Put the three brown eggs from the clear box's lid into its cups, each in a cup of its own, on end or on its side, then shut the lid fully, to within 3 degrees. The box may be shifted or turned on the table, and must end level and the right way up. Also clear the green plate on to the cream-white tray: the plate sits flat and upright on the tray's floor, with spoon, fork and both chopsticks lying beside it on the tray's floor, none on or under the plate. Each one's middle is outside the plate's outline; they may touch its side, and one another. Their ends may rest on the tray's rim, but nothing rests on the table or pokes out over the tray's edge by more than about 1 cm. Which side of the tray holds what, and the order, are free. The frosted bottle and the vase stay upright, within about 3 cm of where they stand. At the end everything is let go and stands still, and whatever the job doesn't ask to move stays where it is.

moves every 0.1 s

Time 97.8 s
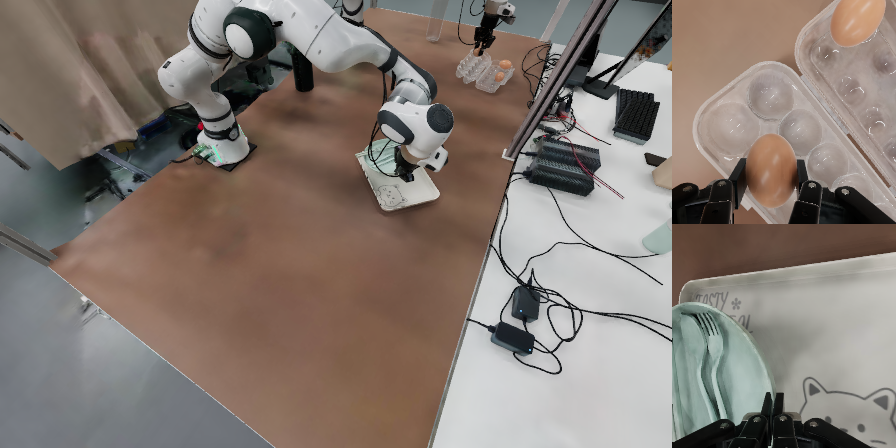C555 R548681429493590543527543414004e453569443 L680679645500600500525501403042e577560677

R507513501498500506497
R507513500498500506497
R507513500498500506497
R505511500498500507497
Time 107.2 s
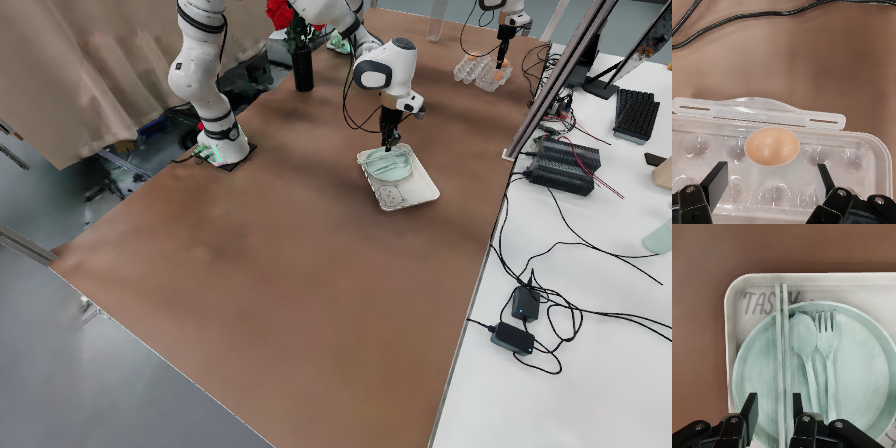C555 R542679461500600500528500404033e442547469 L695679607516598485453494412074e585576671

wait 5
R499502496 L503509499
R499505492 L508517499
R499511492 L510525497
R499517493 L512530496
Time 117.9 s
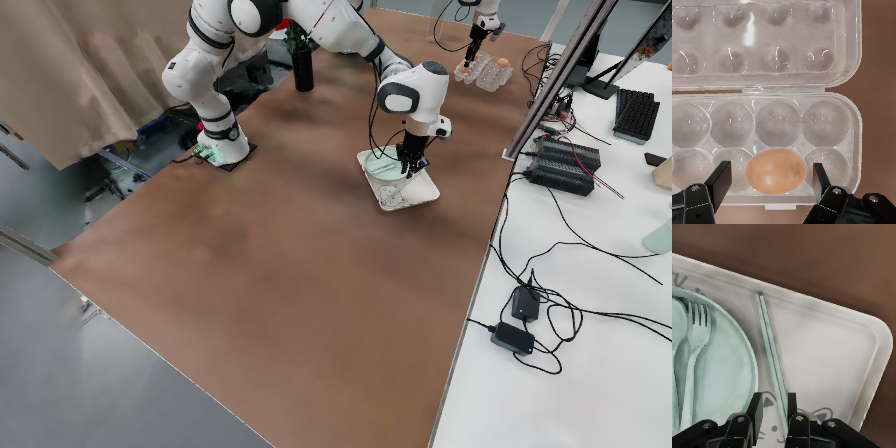C555 R556681429498600496554497416025e452561456 L660679616503600501442502419070e571555673

R476500553504516499500 L501474509505517500500
R477504551504516498500 L506482511505518500500
R478504548504516498500 L510487511505518500500
R480499533503511499500 L518493514505520499500
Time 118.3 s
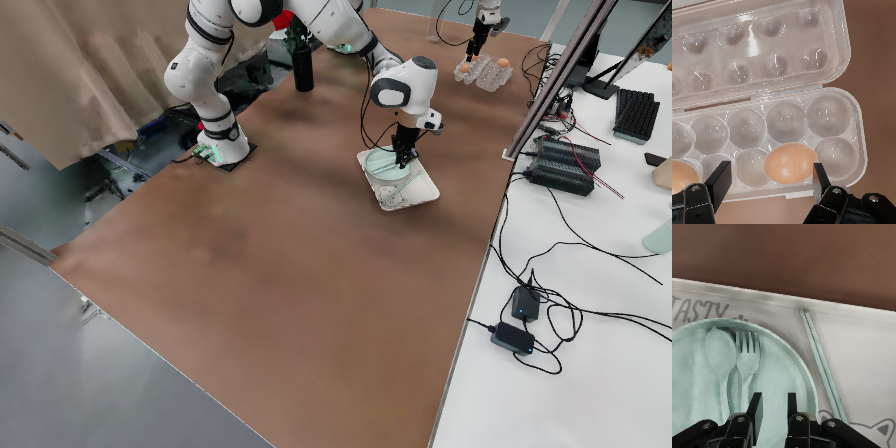C555 R553684443499600498542498409025e451558461 L663674617506600504429507430070e570554674

R484494519503507499500 L527497517506523499500
R487490508502504500500 L534502518506525499500
R489490503502503500500 L539506518506526499500
R489490502502503500500 L541509517507526499500
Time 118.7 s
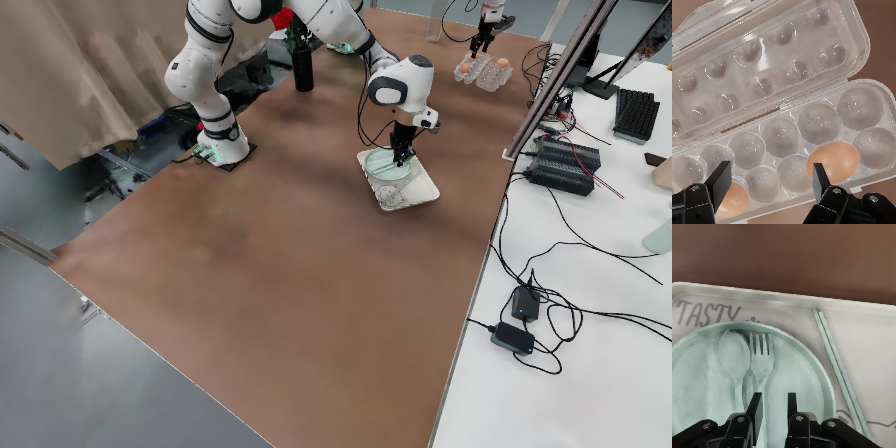C555 R552684445500600498539498408025e450557463 L671672622511599507417513446070e572555674

R489491504503502500500 L542509515507526499500
R490492505 L542509514506526498500
R493494504 L542508513506526498500
R496497502 L542507513506527498500
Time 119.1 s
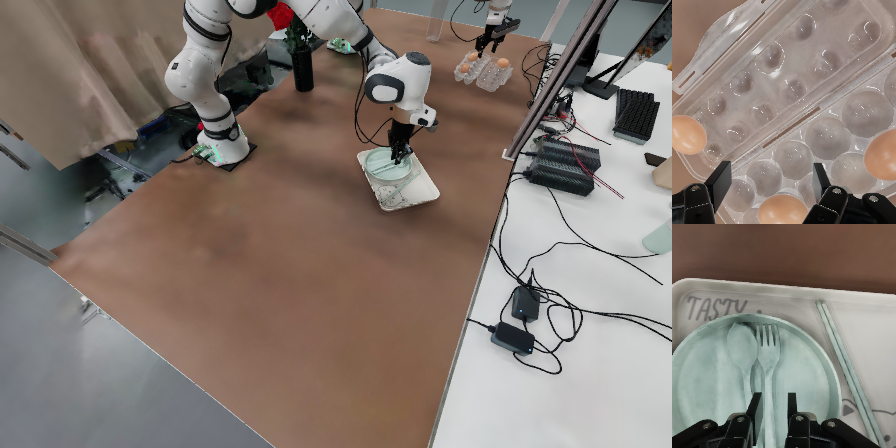C555 R549682446500600500537500407025e448554463 L683674627516598511407519470070e577561675

L543507513506527498500
L544507512505527498500
R502502500 L544508511505526497500
R503502500 L532507507503519498500
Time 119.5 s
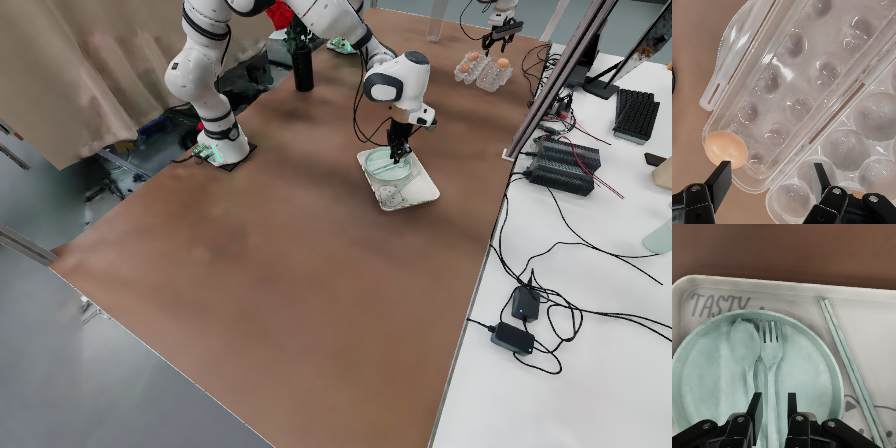C555 R548682446499600500536500407025e448554463 L695675631523597512403523496070e582567676

R503502500 L530507506503518498500
R503502500 L527506506503517499500
R503502500 L527504506503517499500
R503502500 L521503504502513499500
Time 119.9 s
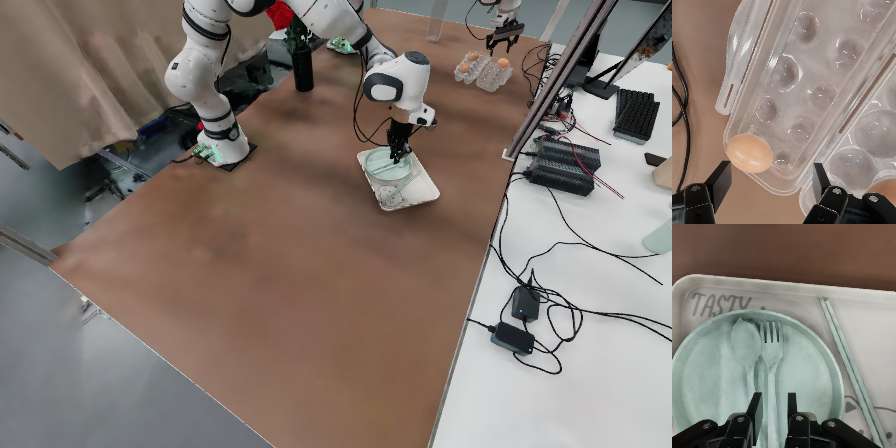C555 R548682447499600500537500407025e448554463 L703677634527596512404525514070e585572677

R503502499 L519504504501511499500
R503502499 L517504503501510500500
R503502499 L516504503501510500500
R503502499 L515503503501509500500
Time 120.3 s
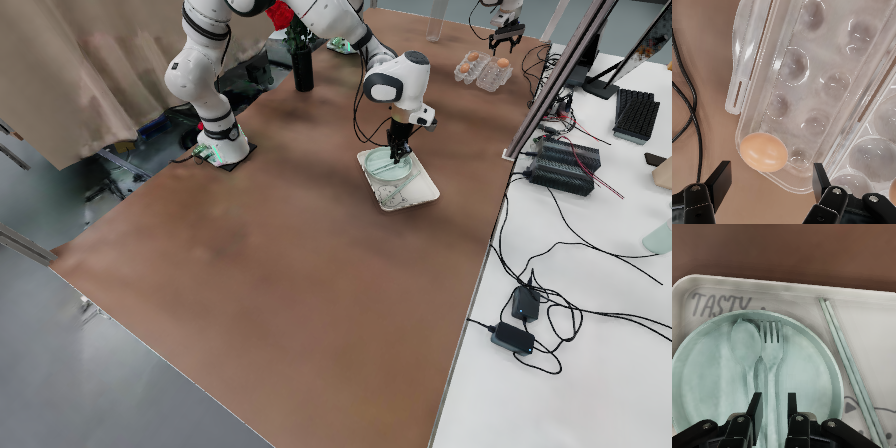C555 R548682447500600500538500407025e448554463 L707677635529595511406526522070e587574678

R503502499 L514503504501509500500
R503501499 L514503503501509499500
R503500499 L514503503501509499500
R502500500 L511503503501507500500
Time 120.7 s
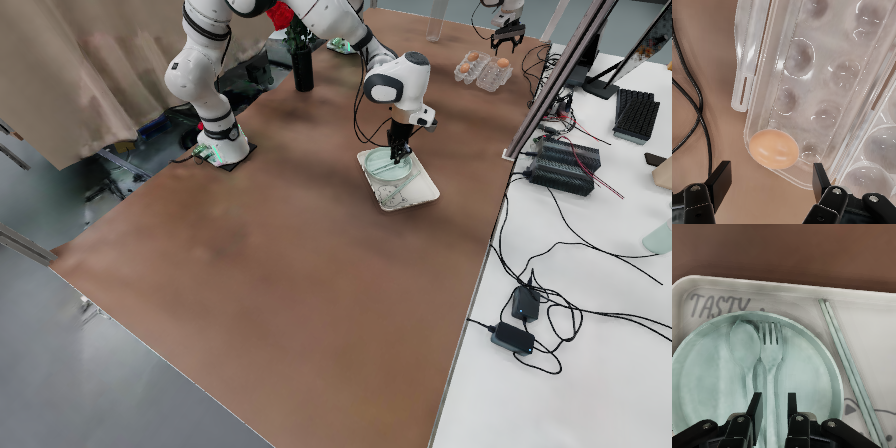C555 R549682446500600500538500407025e448554463 L710678636531595511408527529070e588576678

L508503502501505500500
L506503501500504500500
L504502500500503501500
L504502500500503501500
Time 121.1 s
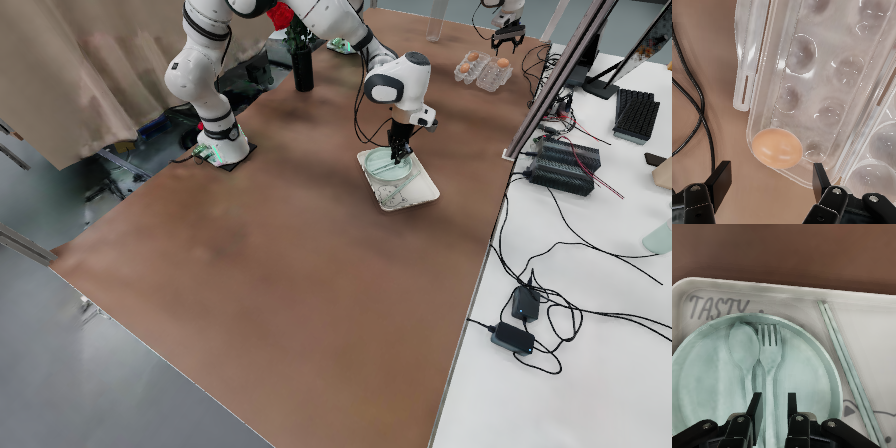C555 R549682446500600500538500407025e448554463 L711678636532594510409527531070e588577679

L504501500
L503502501
L501502501
hold
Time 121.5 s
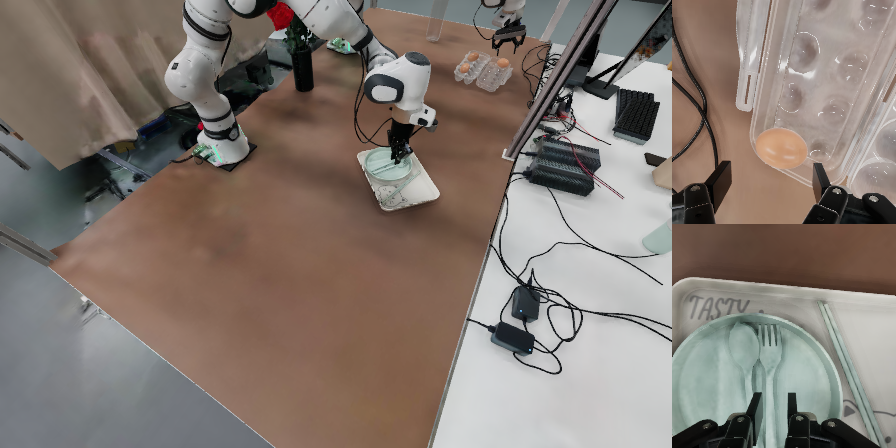C555 R549682446500600500538500407025e448554463 L712678636532594510409527533070e589578679

hold
L498499500
L498499500
L498499500
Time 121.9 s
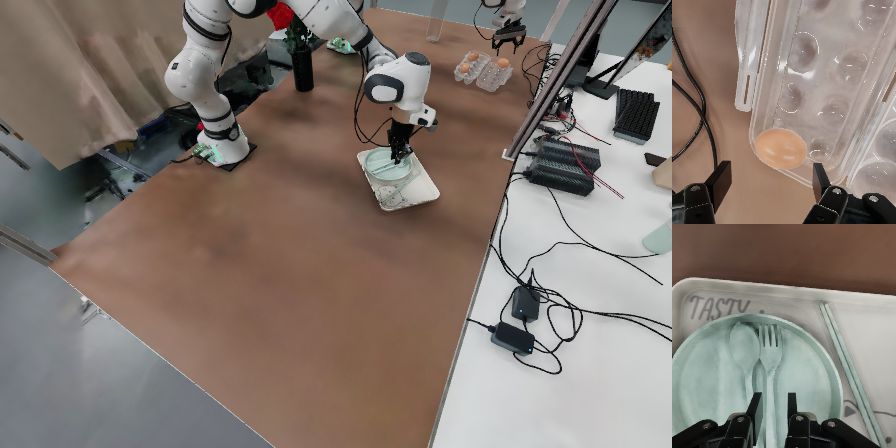C555 R549682447500600500538500407025e448554463 L712678636531595510409527533070e589579679

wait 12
R499509500 L500512501
R499518501 L502525501
R499527501 L507536503
R500533501 L512543503
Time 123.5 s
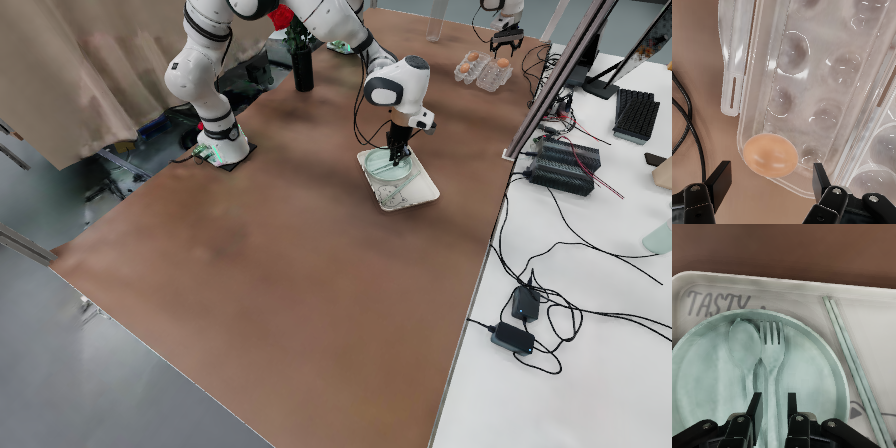C555 R548686447498600501538501407025e449556463 L711684637529595510409524533070e590581679

R502530500 L515533502
R503525499 L517521499499500497500
R504515499 L515509498499500497500
R505508499 L512504498
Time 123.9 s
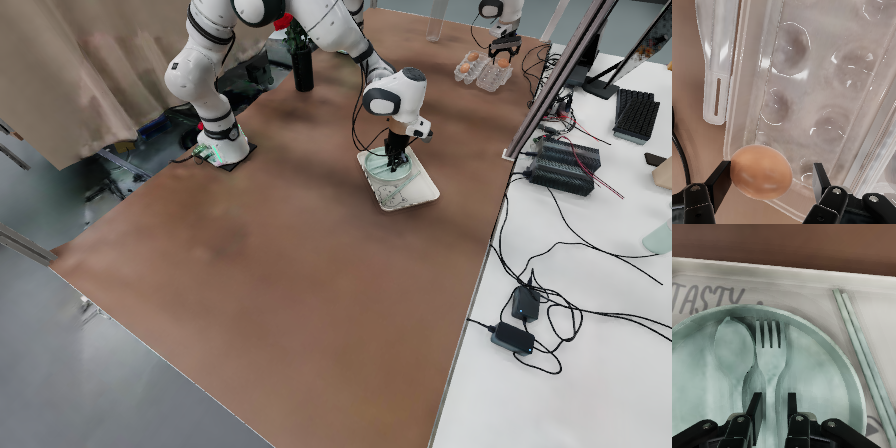C555 R547693447498600501538501407025e452559462 L712690638529595510408524532070e592586678

R506503499 L510503499
R506501499 L509503499
R505502499 L507503499
R505502499 L505503499
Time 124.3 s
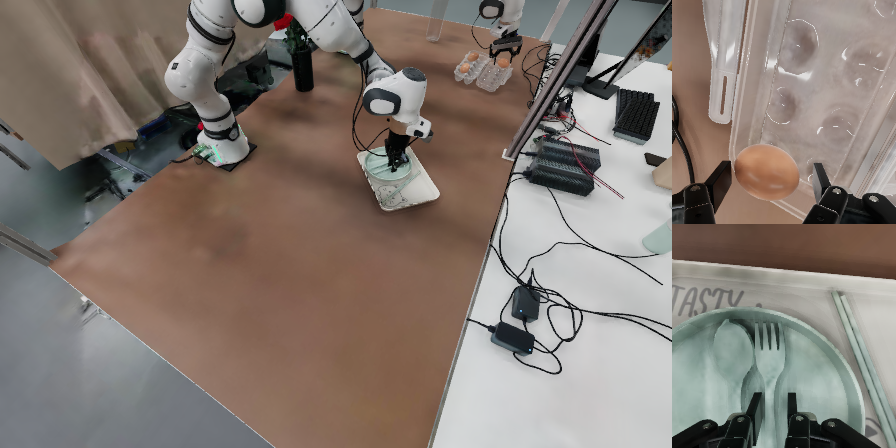C555 R548693447499600501538501407025e452559462 L714690638530595510409525532070e592587678

R504502499 L504502499
R502503499 L502501499
R501502499499501499476 L501499499500501499460
R501501500499501500476 L500499500500501499460
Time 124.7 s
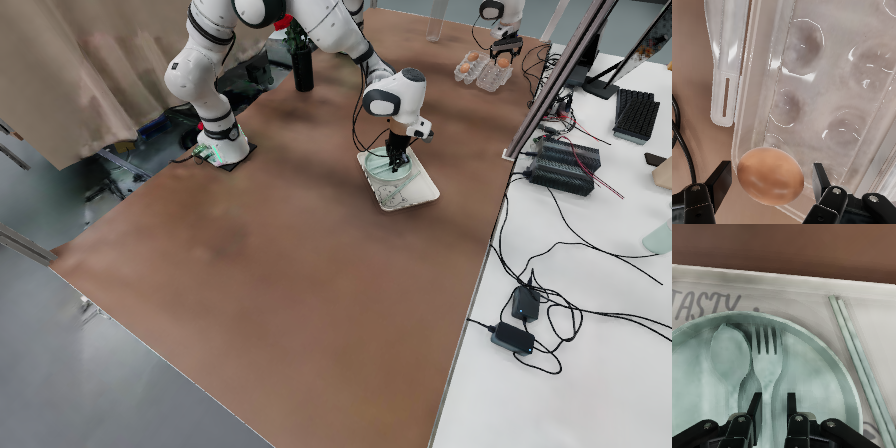C555 R549693447500600500538500407016e452559462 L715691637531595510409526532062e592589678

R500501500499501500477 L499499500500500499460
R499501500500501500493 L498500501500500500460
R499501500499501500493 L498500501500500500460
R499501500499501500493 L498500501500500500460
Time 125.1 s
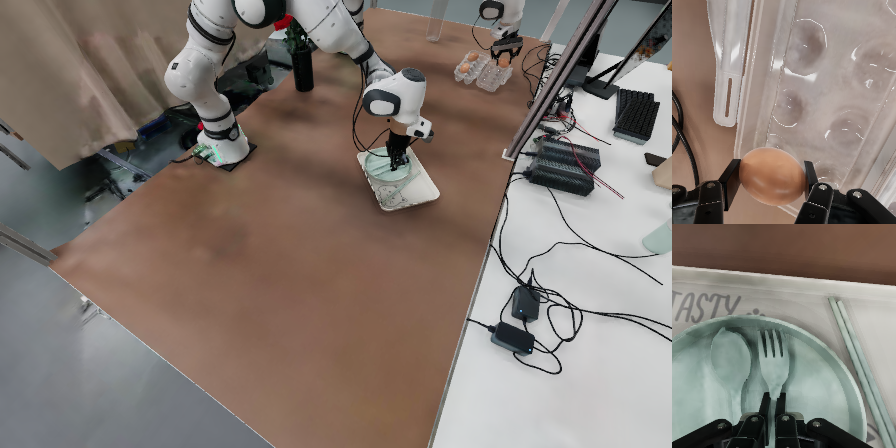C555 R549693447500600500538500407008e452559462 L715690637531595510409527533055e592589678

L498500501
L498500501
L498500501
L498500501
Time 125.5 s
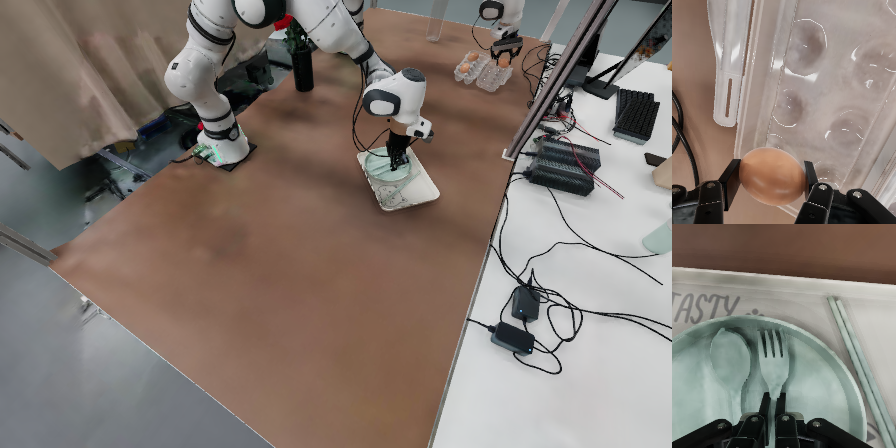C555 R549693447500600500537500407008e452559462 L715691637531594510409527533055e592588678

R499483500 L495485501
R499465500 L493470500
R504451486 L491461500498493502490
R508440472500501501493 L489454500497485505490
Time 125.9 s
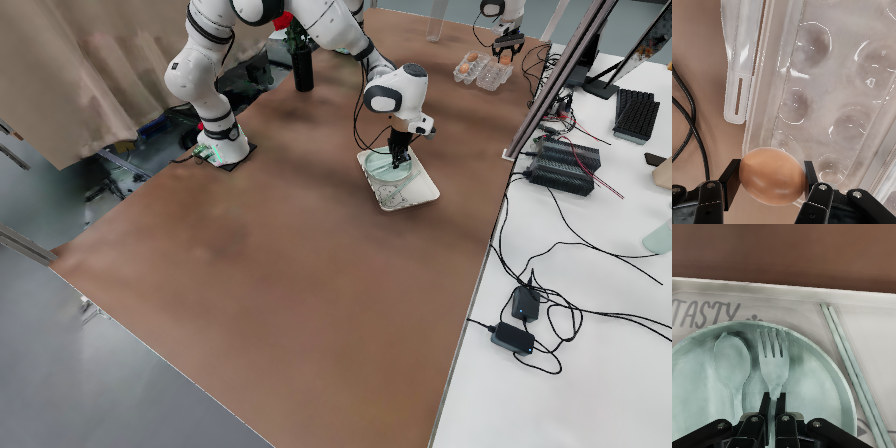C555 R551688446501600500536500407008e451558462 L716685637532594509409528530055e591586678

R511450460 L483461500496481506490
R512466452 L481470498496481507490
R513483449 L480479496496482506490
R510494462 L483488496497486505490
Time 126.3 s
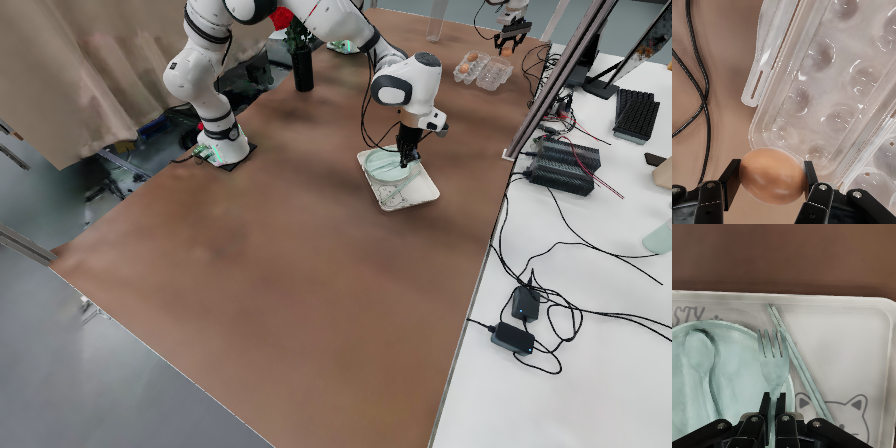C555 R554678433501600499532499405008e450557459 L712677637526596510404524514055e590581678

R514500463501497502493 L480492496496487505490
R517501463501497502493 L476493496496486505490
R520500458501497501493 L471493497496484506490
R517498465501497501493 L473491498497487505490
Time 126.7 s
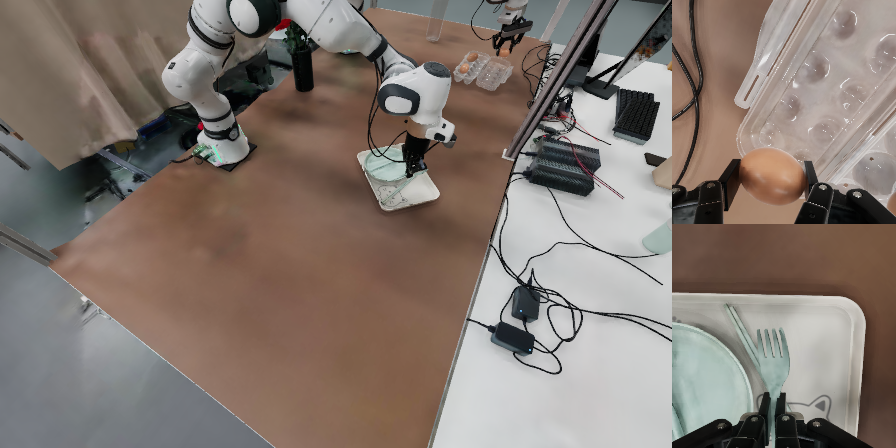C555 R557679424501600499531499405008e453562455 L709677636523597509403522502055e589579678

R518498463501497501493 L470490497497485506490
R518499461502497501493 L466490496497483506490
R518498463502497501493 L466490496497483506490
R514507473502497501493 L461490495496481507490
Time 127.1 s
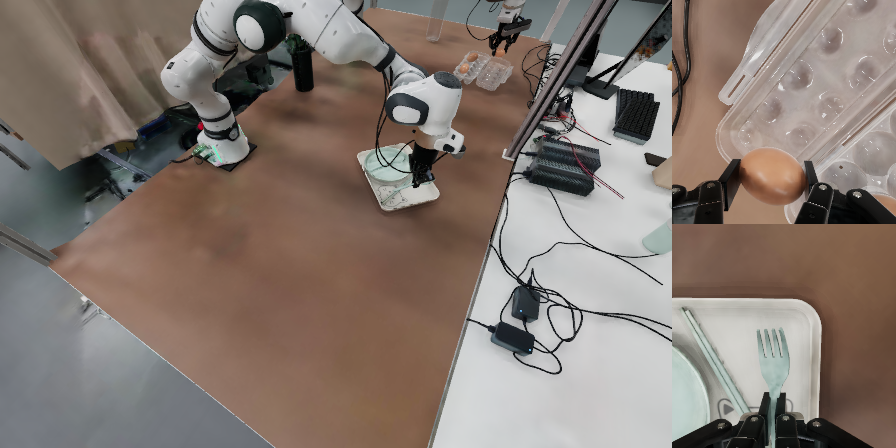C555 R562680412500600498530498404008e456569450 L702676634517598508403518485055e587574678

R510516485502496501493 L456490495495479508490
R505522497502496501493 L452490495495476508490
R503524503502495501493 L450489495495475508490
R503521503502496500493 L448488494495475508490
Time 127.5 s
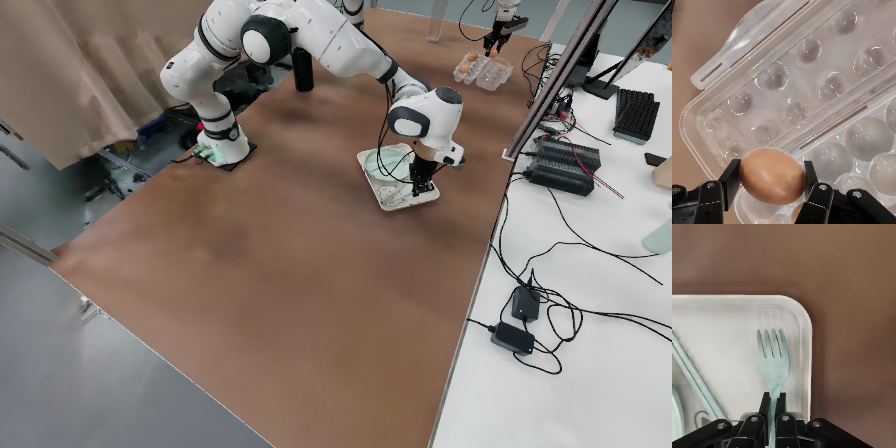C555 R562688410499600499529499404008e459575448 L691676632509599505408510463055e583568678

R505519502501496499493 L448488494495475509490
R505510501501496499493 L454493495495477508490
R505502500501496499493 L460499496496480507490
R505496500501496499493 L474506497497486505490
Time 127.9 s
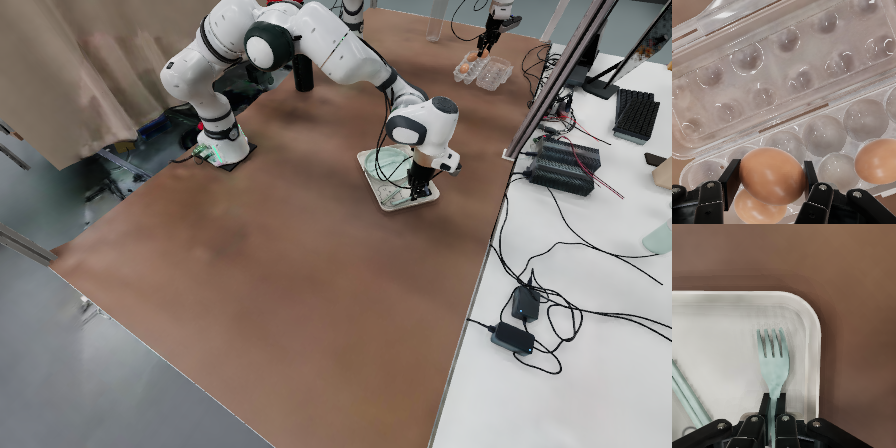C555 R562694410499600499530499404008e460578448 L680676631502600502418502443055e580562679

R506492500501496499493 L485510498498492503490
R505493500501496499493 L495510497499496501490
R505493500501496499493 L499507497
R503494500501497500493 L501506496
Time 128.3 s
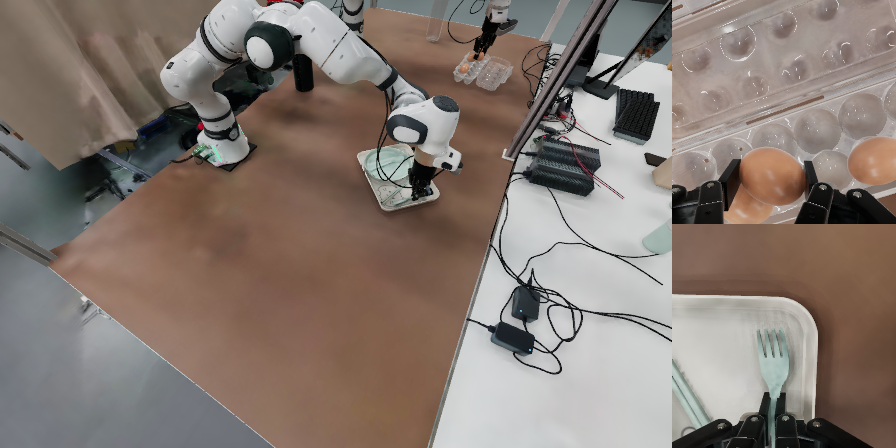C555 R563693410500600499532499405008e460578448 L677679632500600501420501440055e580562679

R502496501 L503508495
R500498502 L503510494
R499500502 L503511494
R499501502 L504511494
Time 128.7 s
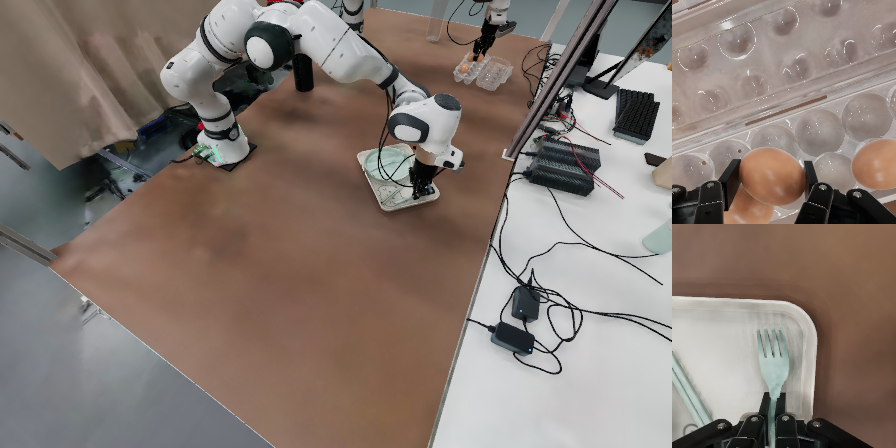C555 R564692410500600499533499406008e460578448 L677682632500600501420501440055e580563679

R499502501 L504508493
L504505493
L504502493
L504501493
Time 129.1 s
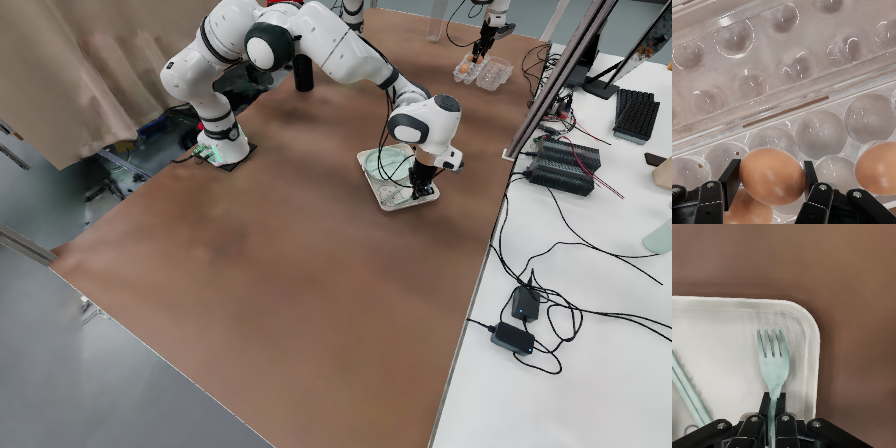C555 R564692411499600500533500406007e460578448 L677684632500600501420501440055e581564679

L504500493
L504500493
L503500494
L502501494
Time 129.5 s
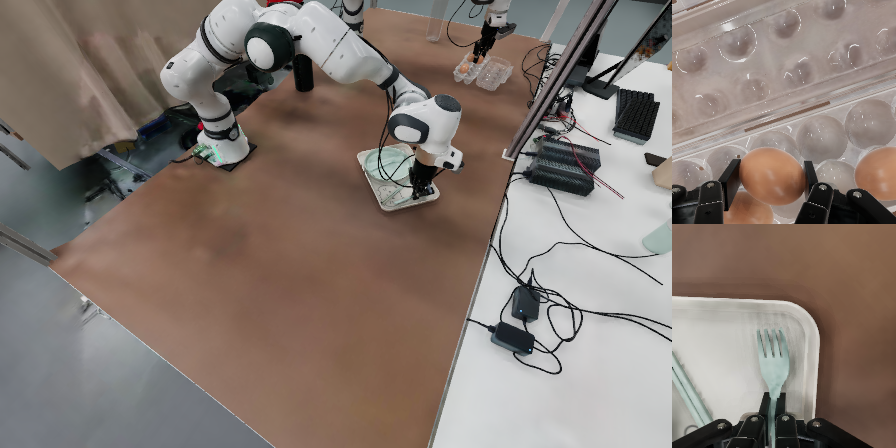C555 R564692410500600500533500406007e460578448 L678683632500600501421501439055e581564679

L501501496
hold
hold
hold
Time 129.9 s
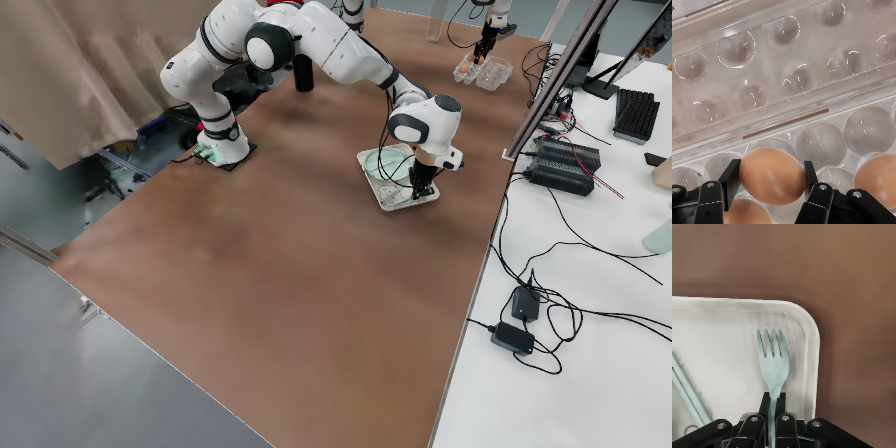C555 R564692410500600500533500406007e460578448 L679684630501600500421501439055e581565678

L498499501
L498499502
L498499502
L498499502
L499498501
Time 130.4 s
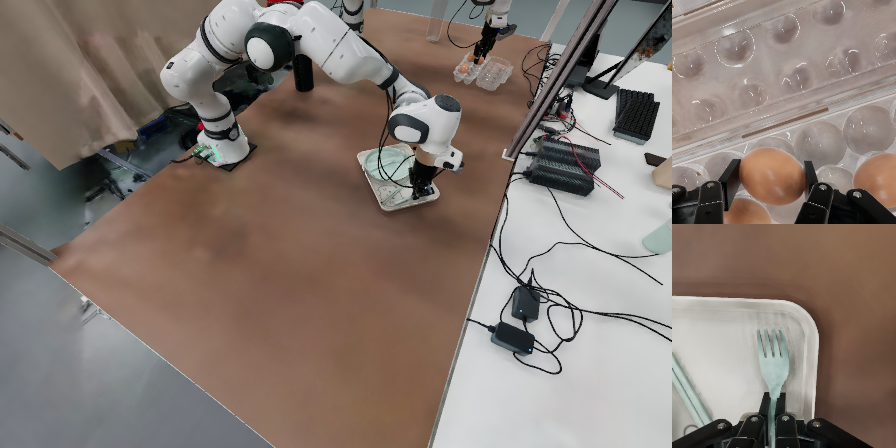C555 R564692410499600500533500405007e460579448 L679684630500600501421500439055e581565678

L499498501
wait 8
R500503500 L502504501
R500506500 L504509501
R500506500500500500514 L504509500
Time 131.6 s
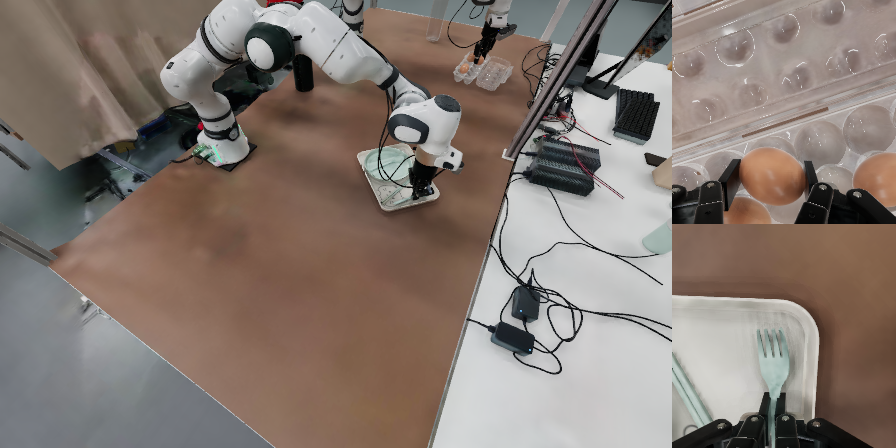C555 R564693410499600500533500405007e460579448 L678684630500600501421500439055e581565678

R500506500500500500508 L504509500
R501504500500500499508 L504508500
R501502500 L504508500
R502501499 L504507500
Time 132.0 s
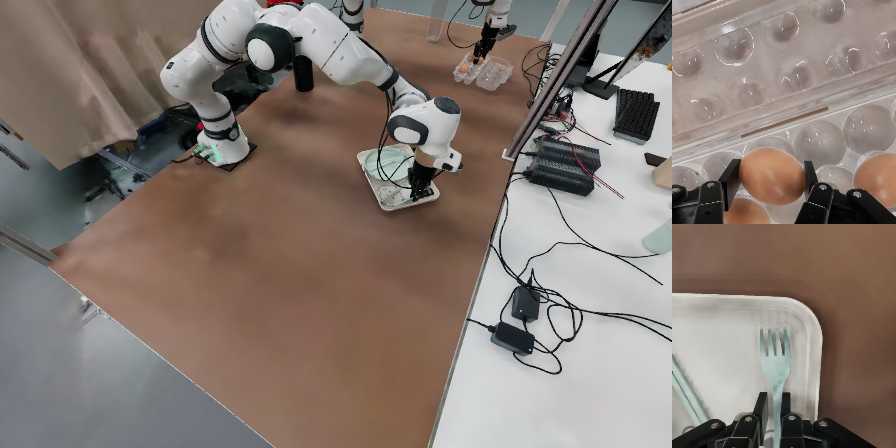C555 R563694411499600500533500405015e460579448 L678685630500600501421500439055e582565678

R502501499 L505507500
L505505500
L504503500
L503501500
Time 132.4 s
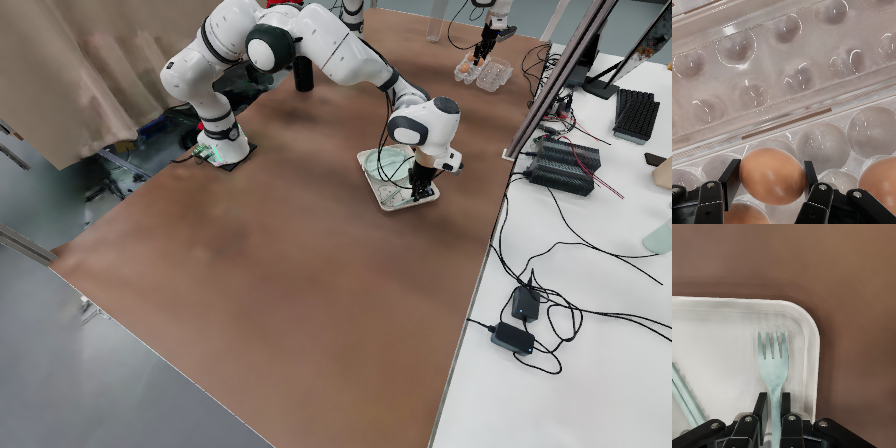C555 R564694410500600500533500405015e460579448 L679686630500600501421500439055e582567678

hold
hold
R499485500 L501501500499500500514
R499470500 L501501500499500500510
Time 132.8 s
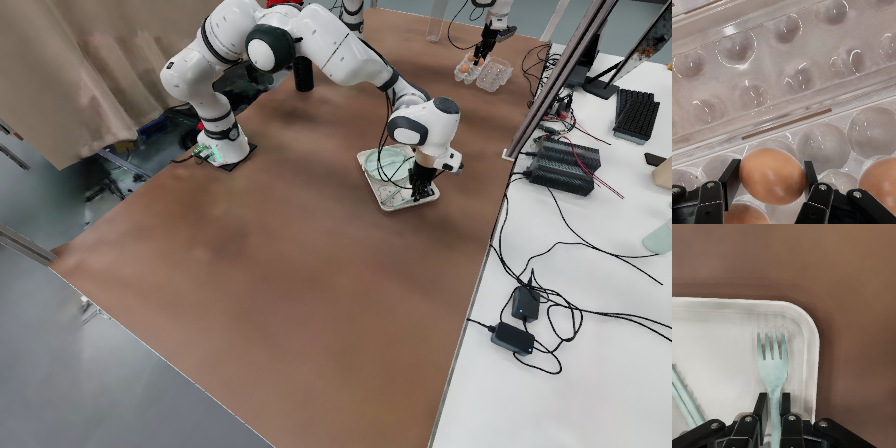C555 R564693410500600499533499405015e460579448 L679686630500600501421500439056e582567678

R498469501 L501501500499500500510
R494456509501498501509 L501483500499501499507
R488448519501496502509 L501465499498502499500
R481459533501495502509 L504459494495506497523
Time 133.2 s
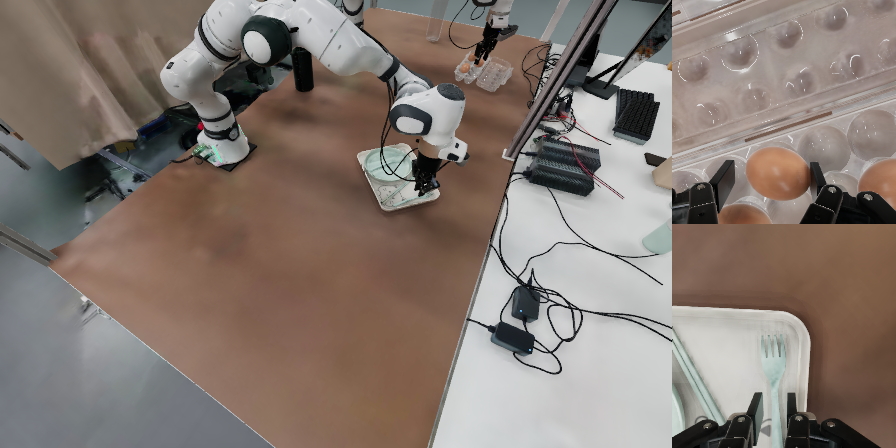C555 R566683411502600499534499406024e458574449 L681684630501600499420500439065e582566679

R475473545501495503500 L503457491492510496523
R470488550501495503500 L501462489491512495523
R469497551500495503500 L505477482490513495511
R470500549499496502500 L507490475489514495500
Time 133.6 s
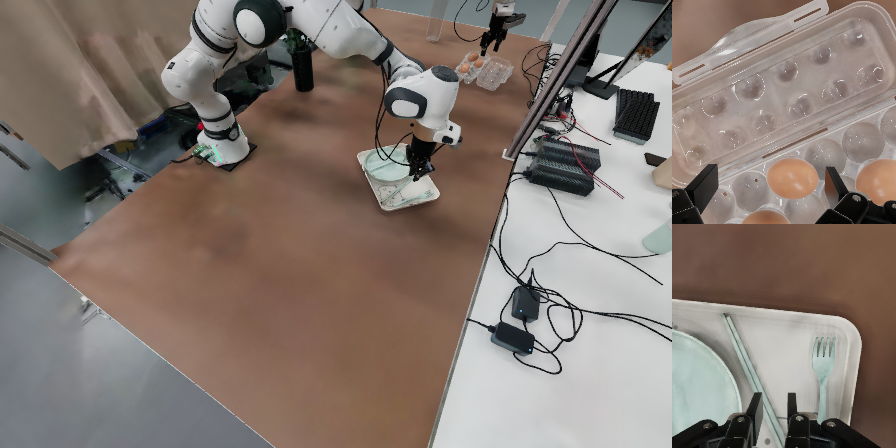C555 R561680425501600501539501408024e455566454 L686674626506599490414500449087e582564681

R471500545499497501500 L508499471490514495500
R471498545498498501500 L513505466489514494500
R470496545498498501500 L519509463489514494500
R471495544 L522509462488514494500
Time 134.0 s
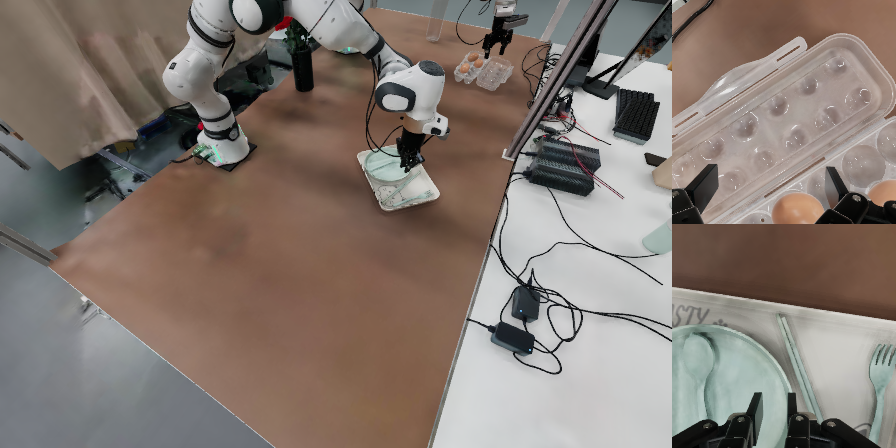C555 R557683436500600502543502410024e453561458 L690675619510597480408502461087e584567683

R471495545498498501500 L525509461488514494500
R472495543497498501500 L526508461488513494500
R474496539497499501500 L525506463489512495500
R478495529497499500500 L519503469491509496500
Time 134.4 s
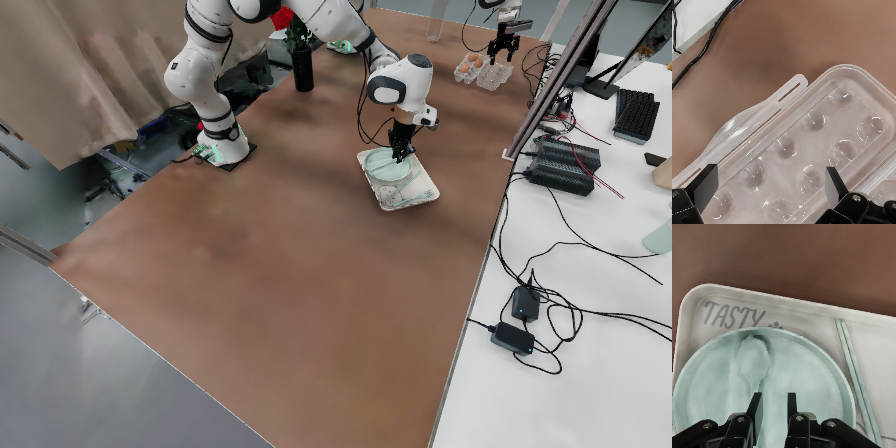C555 R551684451500600503546503411024e450556462 L698679609513594468403504475087e590577683

R483493516497500500500 L517502471491508497500
R487492506496501500500 L514500474492508497500
R490491500496501501500 L512499475493507497500
R492491499496501501500 L510498478494506498500
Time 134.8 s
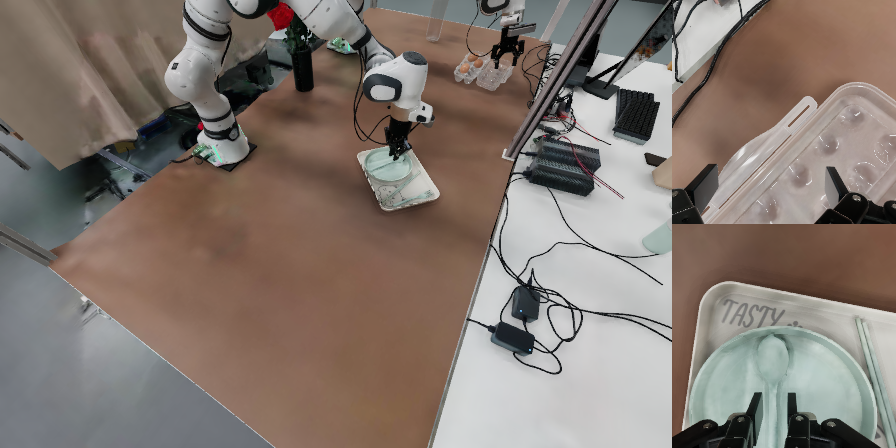C555 R549684454500600503547502412024e448554464 L702681604513591462402506481087e592585682

R493492500497501501500 L508497480494505498500
R493492500497501501500 L505496482495505499500
R493492501 L504496483495505499500
R494494502 L503496483496505500500
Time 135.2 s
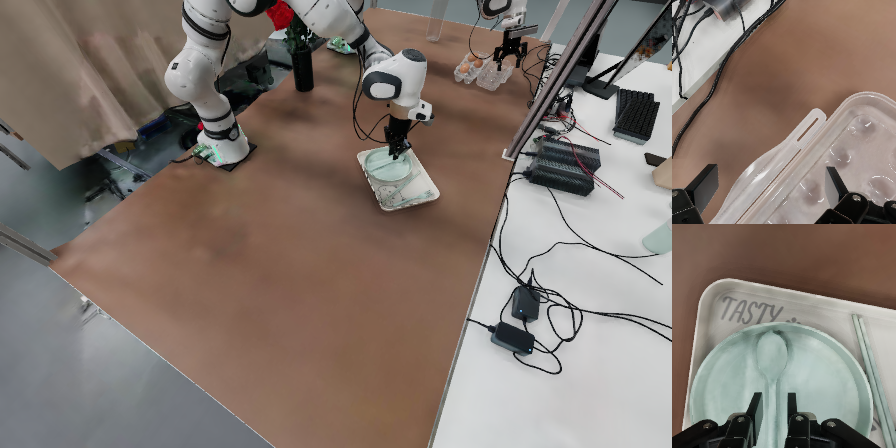C555 R548683454500600500546500411024e447553464 L706682601515589457402509485087e594590681

R495496501 L502496483496505500500
R497499500 L500496485496504501500
L499495487497503501500
L497495489498502501500
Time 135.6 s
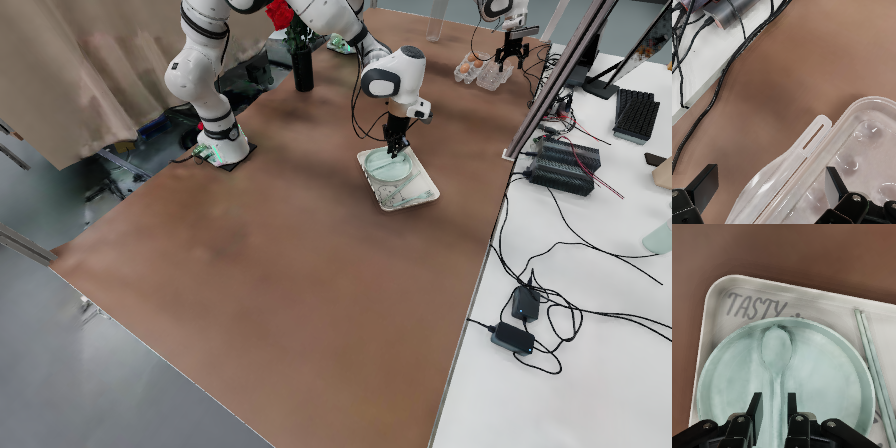C555 R547682454499600500546500411024e446552464 L707683599514588455401509487087e594594681

R501502499 L495494490
R502502499 L494493490
R502501499 L494493490
R502501499 L495494492
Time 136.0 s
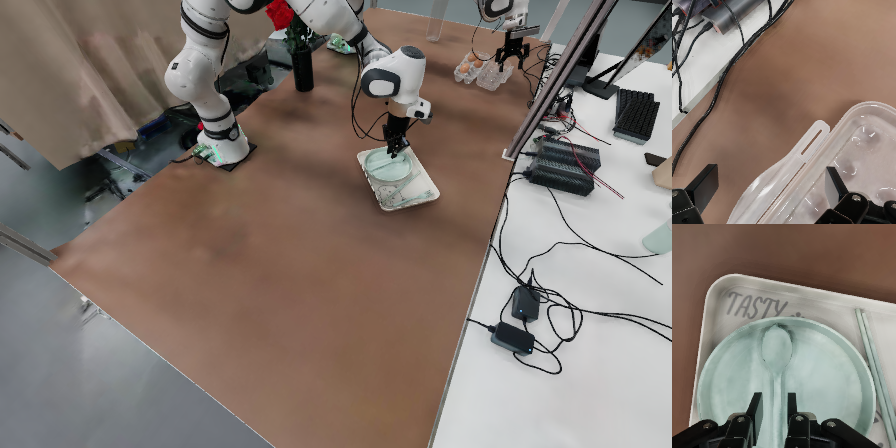C555 R546682454499600500546500411024e446552464 L707682598514588454401509488087e594594681

R502501499 L496496495
R502501499 L498498498
R502501500
R502501500
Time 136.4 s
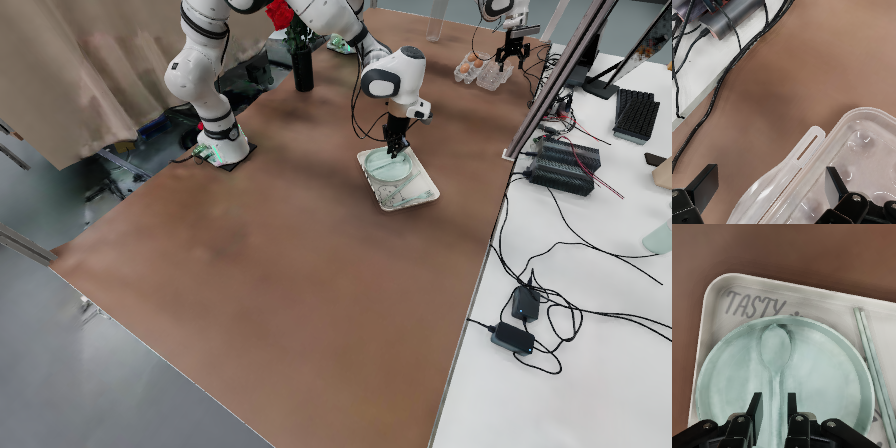C555 R546682454499600500546500411024e446552464 L706681597513588453401508488087e594594680

R502501501
R502501501
R502501500
R502501500
R502501499
R502501499
R502501500
R502501500
R502501500
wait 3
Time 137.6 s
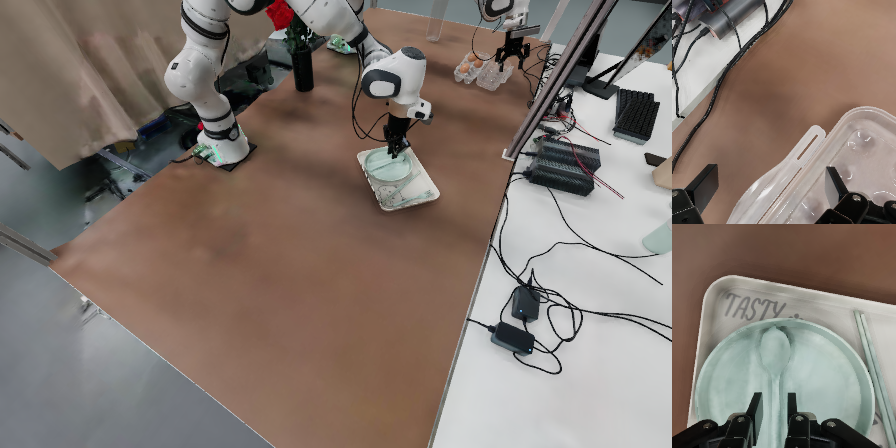C555 R547682454499600500546500411024e447553464 L706682597513588454401508488087e594594680

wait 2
R498509501500501500500 L499511500
R497519502 L498523500
R498527501 L498535500
R499532501 L498545499
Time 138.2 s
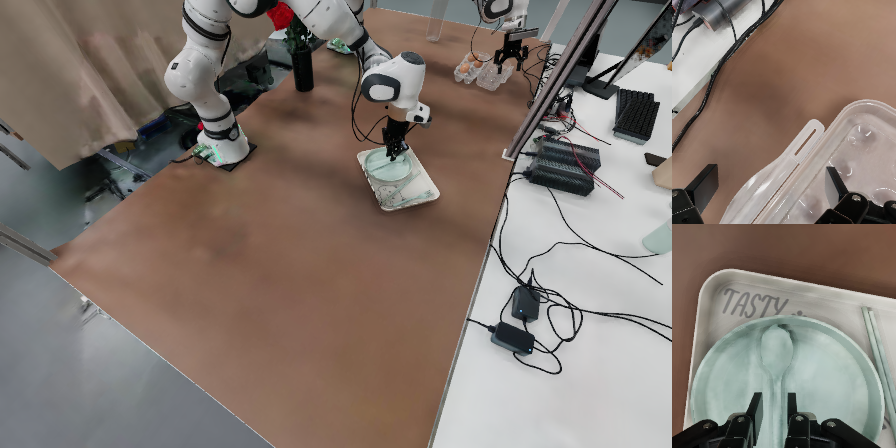C555 R546687454498600500546501411024e448554464 L705686598512589455401508489087e594595680

R501529501 L500537498
R502523500 L504525497
R503512500 L496513506503505500500
R504504499 L486505516508510502500
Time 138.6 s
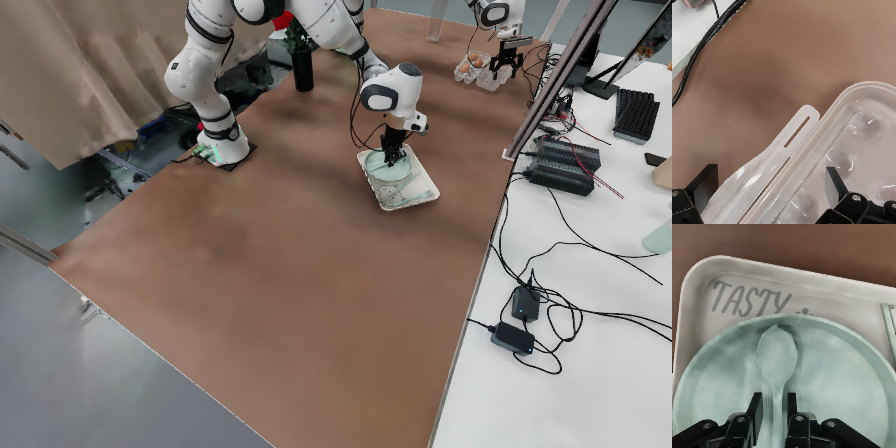C555 R545693454498600501546502411024e451557463 L703693599510589456401507492087e595599680

R500500500500500500500 L500500500500500500500
L500500500500500500500
L501501497
L500502498
